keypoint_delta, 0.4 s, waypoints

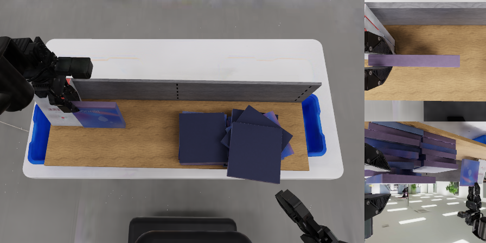R 269 745 27, -59 -1 81, 0 -100 -1, 38. L -323 741 285, 10 99 -12, -2 -12 -99, 18. Camera 1002, 0 95 30, 100 0 0

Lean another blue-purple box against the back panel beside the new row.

R473505548 L500500500500502518500498482
